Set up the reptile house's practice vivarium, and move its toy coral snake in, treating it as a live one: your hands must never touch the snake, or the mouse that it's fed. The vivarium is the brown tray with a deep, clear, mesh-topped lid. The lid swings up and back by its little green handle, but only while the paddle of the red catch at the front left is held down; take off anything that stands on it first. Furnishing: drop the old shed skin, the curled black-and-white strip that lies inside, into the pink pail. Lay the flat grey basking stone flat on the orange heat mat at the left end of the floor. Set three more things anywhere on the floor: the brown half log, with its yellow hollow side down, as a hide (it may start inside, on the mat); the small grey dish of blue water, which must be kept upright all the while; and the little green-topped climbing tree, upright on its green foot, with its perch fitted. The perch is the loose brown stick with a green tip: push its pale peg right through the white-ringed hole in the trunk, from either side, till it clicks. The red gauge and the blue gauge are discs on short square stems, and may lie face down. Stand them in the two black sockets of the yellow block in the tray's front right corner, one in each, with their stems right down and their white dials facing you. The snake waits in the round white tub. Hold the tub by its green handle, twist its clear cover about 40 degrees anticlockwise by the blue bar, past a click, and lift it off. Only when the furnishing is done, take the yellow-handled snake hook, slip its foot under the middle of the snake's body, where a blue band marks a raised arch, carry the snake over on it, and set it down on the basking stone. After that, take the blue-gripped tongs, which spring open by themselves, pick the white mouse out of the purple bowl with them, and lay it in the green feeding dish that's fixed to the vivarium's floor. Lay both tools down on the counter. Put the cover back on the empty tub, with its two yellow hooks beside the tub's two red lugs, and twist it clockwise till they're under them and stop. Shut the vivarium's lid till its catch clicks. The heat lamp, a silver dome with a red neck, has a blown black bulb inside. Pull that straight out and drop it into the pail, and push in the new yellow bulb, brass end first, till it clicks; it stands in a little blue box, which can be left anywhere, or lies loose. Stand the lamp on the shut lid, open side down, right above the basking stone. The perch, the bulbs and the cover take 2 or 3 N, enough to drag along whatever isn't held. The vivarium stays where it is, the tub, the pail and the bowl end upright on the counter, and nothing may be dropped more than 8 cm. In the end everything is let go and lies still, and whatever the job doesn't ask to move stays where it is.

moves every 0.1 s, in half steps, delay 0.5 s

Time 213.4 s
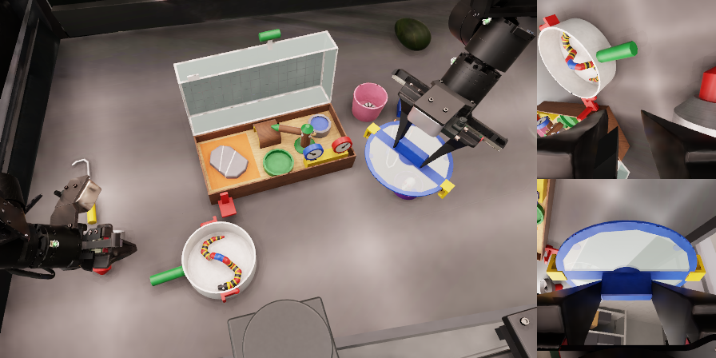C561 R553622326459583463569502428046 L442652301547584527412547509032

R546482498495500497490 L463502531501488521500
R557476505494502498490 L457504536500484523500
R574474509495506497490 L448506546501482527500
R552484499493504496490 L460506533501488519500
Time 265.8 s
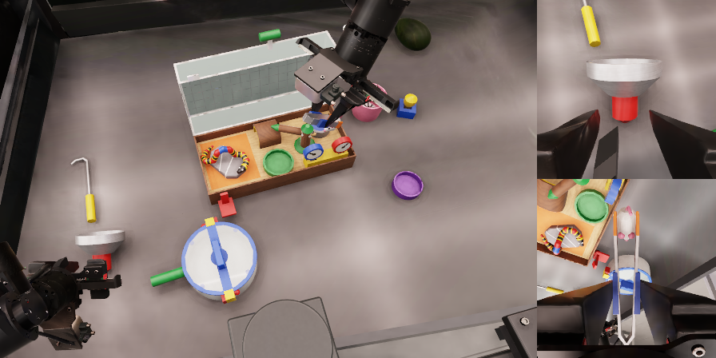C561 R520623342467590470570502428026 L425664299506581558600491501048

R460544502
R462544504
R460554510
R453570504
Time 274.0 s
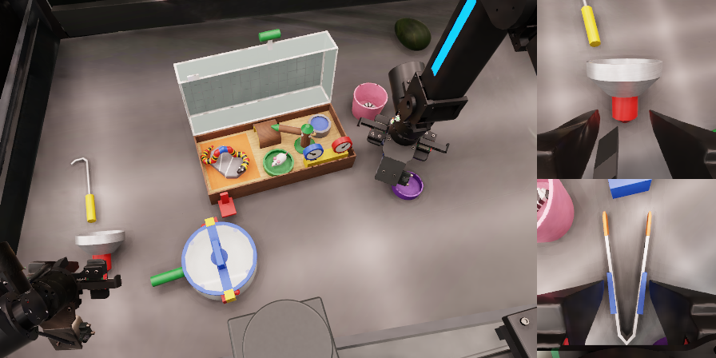C561 R566676366511594531592502461045 L425664299506581558600491501048

R498450483
R487410494501502502516
R474382518509502505516
R467376522509504506509
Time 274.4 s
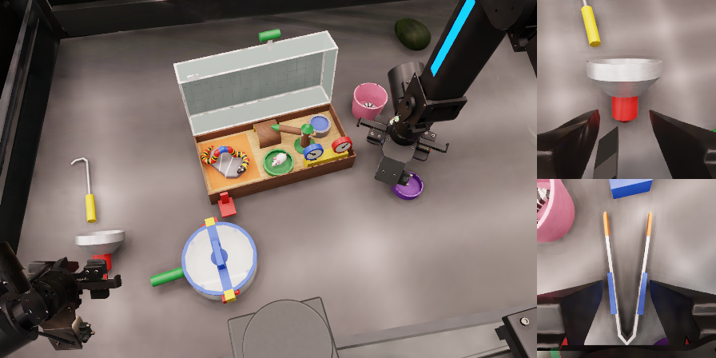C561 R566676366511594531592502461046 L425664299506581558600491501048

R467378516507504506500
R468380512504504507500
R466380512504504507500
R463380513506504508500
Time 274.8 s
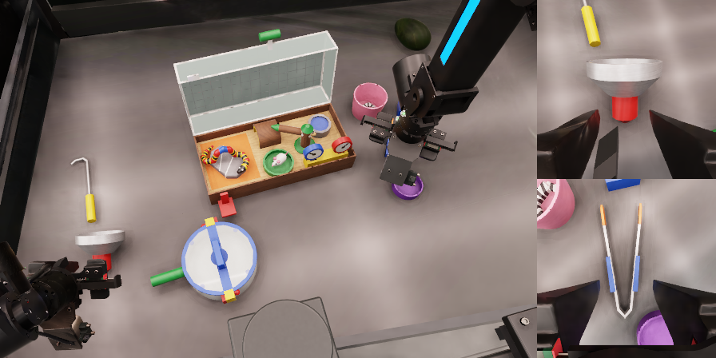C561 R566666362511595529592501461057 L425664299506581558600491501048

R460382512506504510500
R437400520508506515500
R414418529511508520500
R407450531513508522500
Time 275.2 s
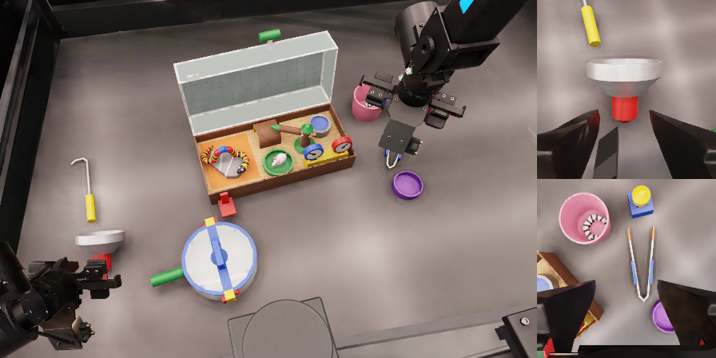C561 R560644365509594533591505460061 L425664299506581558600491501048

R413472531513508520500
R421484533513508520500
R446488525510506515500
R445488527512506516500
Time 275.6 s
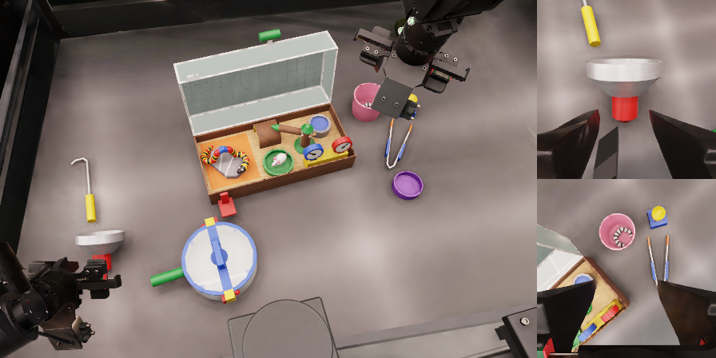C561 R551625369505593537590512458061 L425664299506581558600491501048

R435488532514508516500
R416486535516508519500
R441486526511506513500
R447486527511506513500
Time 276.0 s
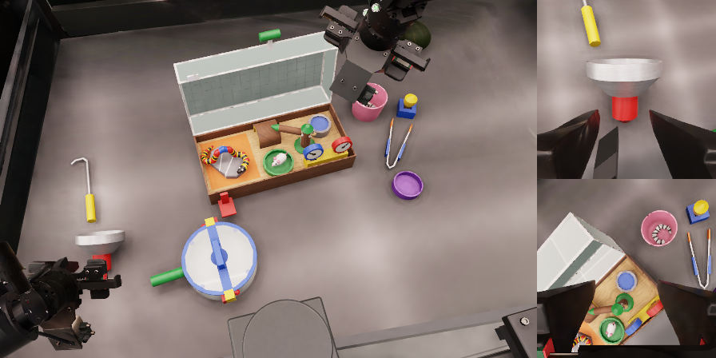C561 R538621373498591542587523456061 L425664299506581558600491501048

R439488533512508516500
R423486533516508519500
R439484525512506516500
R454484525511506513500
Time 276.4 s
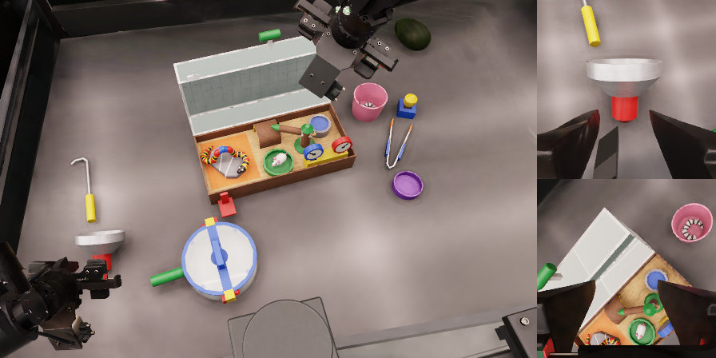C561 R525621377491587548583533455061 L425664299506581558600491501048

R460486526509506513500
R457486522509504513500
R460486518510504511500
R468486518508504508500
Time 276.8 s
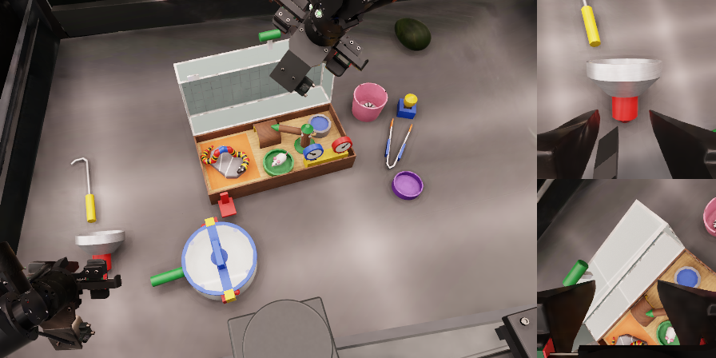C561 R515621380487583554579541455061 L425664299506581558600491501048

R473486517508504508500
R477486515506502508500
R477486515506502508500
R476484514506502508500
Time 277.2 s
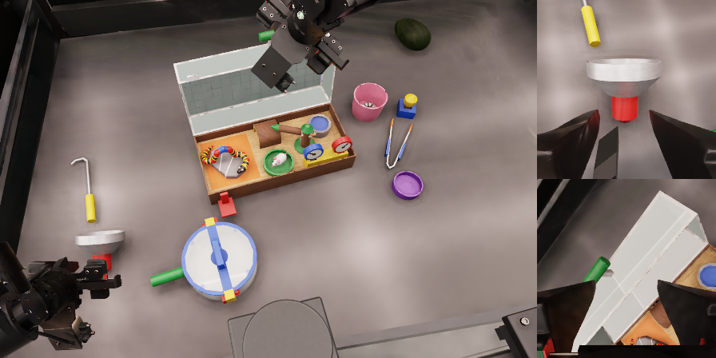C561 R509621383484581556576546454061 L425664299506581558600491501048

R474484514506502508500
R480486511506502508500
R487486511498534531500
R491486510487564555500
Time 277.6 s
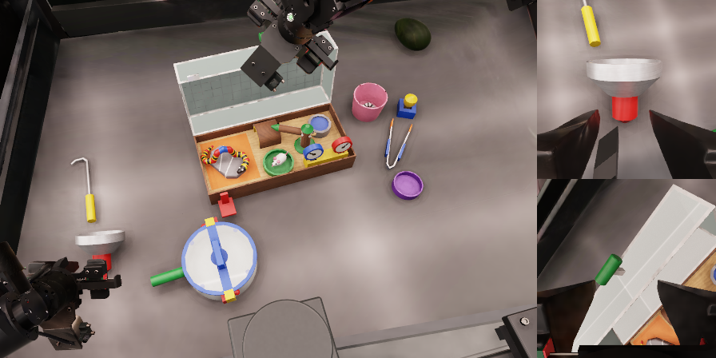C561 R505621384483579559574549454061 L425664299506581558600491501048

R492488508481582571500
R492488508480588575500
R492488508479590577500
R492486508479590577500
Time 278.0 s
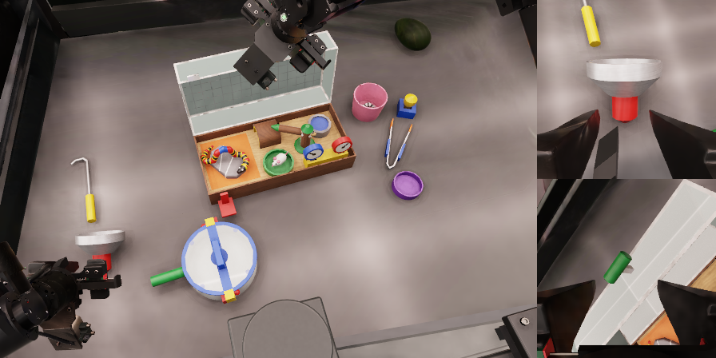C561 R503621385482578560573552455061 L425664299506581558600491501048

R492486508479590577500
R491486510479590577500
R491484510481590578500
R491486510481590578500
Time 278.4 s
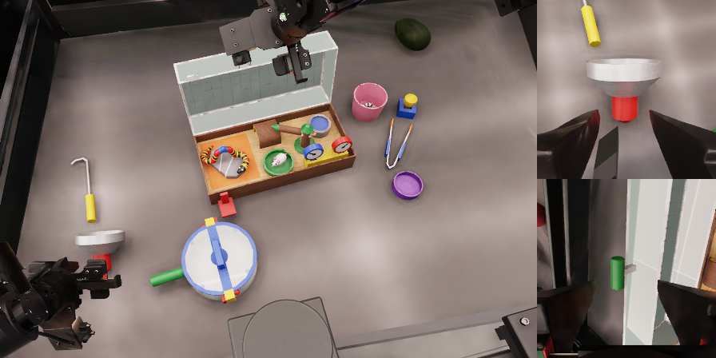C561 R503621386482578560526563426061 L425664299506581558600491501048

R491486510481590578500
R491486510481590578500
R493486511488558551500
R495486511497528526500
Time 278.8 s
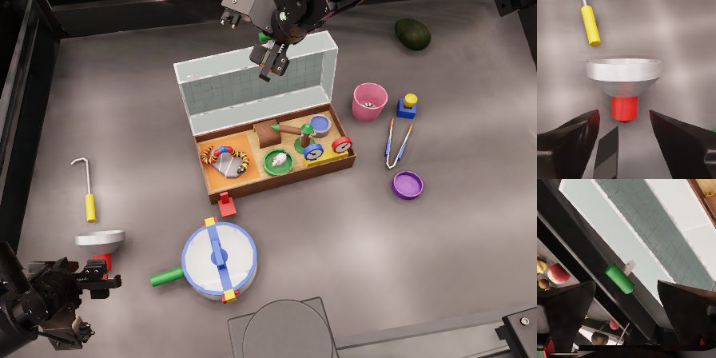C561 R503621385482578559449544426061 L425664299506581558600491501048

R493486511504508509500
R493484511505504505500
R495484511505502503500
R495484511505502503500
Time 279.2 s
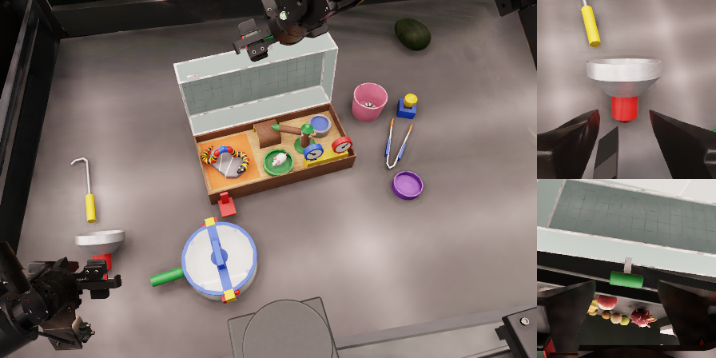C561 R502621385482578559407506463061 L425664299506581558600491501048

R495486511505500503500
R495488509
R497490505
R499494504
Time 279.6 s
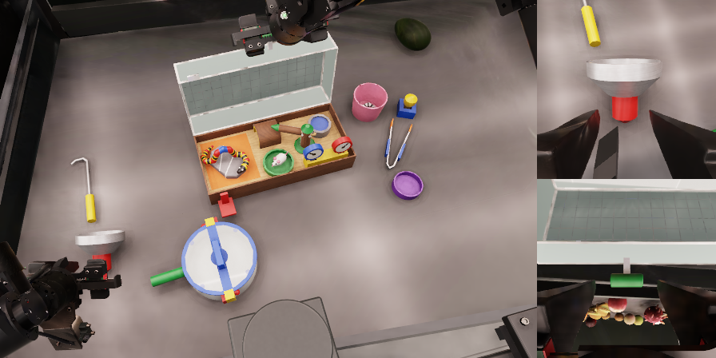C561 R502621385481578559405500470061 L425664299506581558600491501048

R499496502
hold
hold
hold
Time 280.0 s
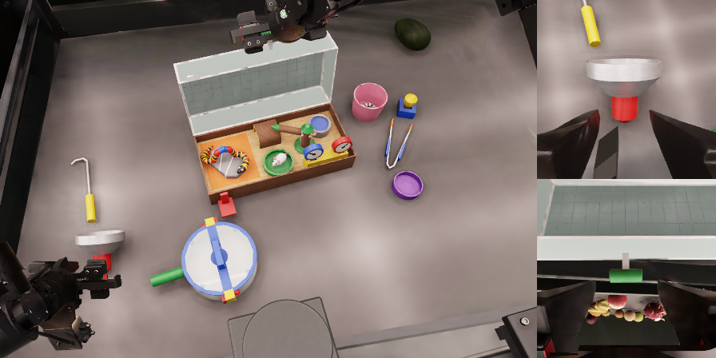C561 R502620386480577560405499470061 L425664299506581558600491501048

hold
hold
R497512512
R492526523
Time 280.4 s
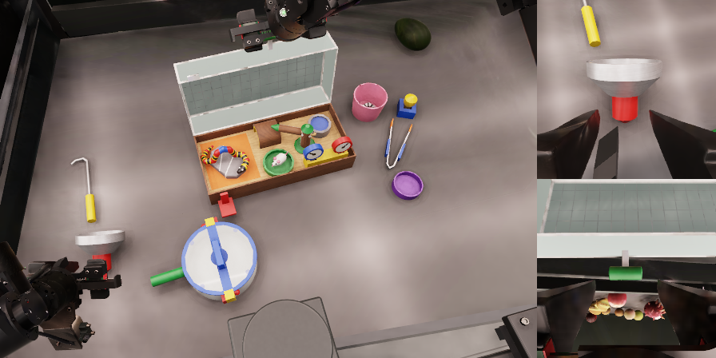C561 R502620387480577561405499470061 L425664299506581558600491501048

R493538525
R494546521
R496536515
R497530510
R498520501498500499460
R499516496498500499460
R501512496498500499460
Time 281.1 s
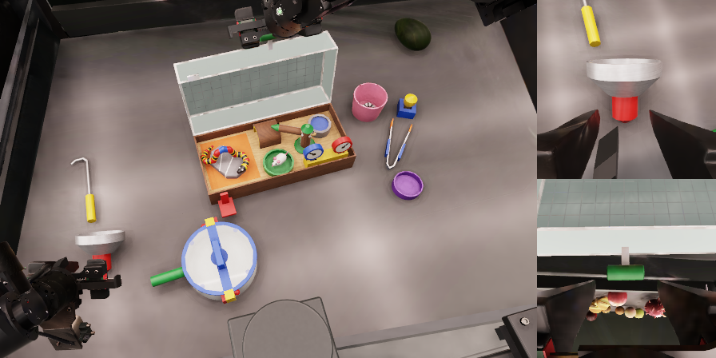C561 R500622391479576562404498470061 L425664299506581558600491501048

R499510496498500499463
R499510496498500499463
R501510496498500499463
R509504467
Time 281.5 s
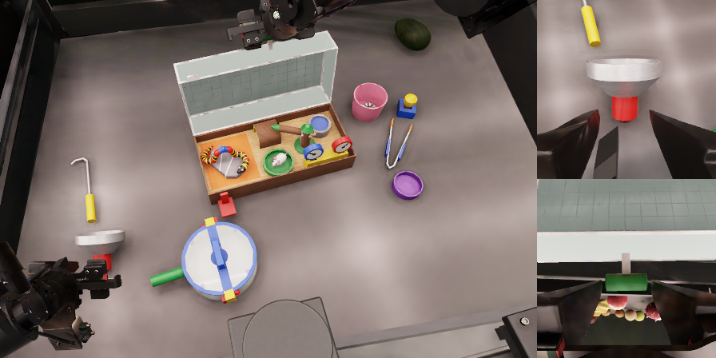C561 R499626394480576562404498470049 L425664299506581558600491501048

R518498441
R522496427
R523504423495500497490
R524512419493500496490
